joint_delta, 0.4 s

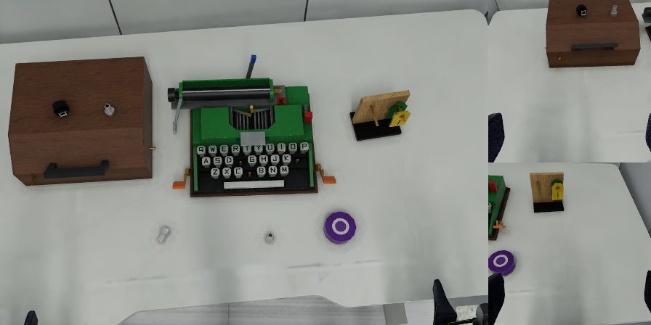R joints 3 0 -28 -7 65 1, 102 -332 240, 84 -10 -54, -6 -99 8, 100. L joints 5 1 -30 -3 67 4, 100 303 245, 84 1 -55, -1 -100 -3, 100. Camera 23 -17 946, 37 -2 -93, -7 -100 0

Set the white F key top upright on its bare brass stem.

R559633471481469600484
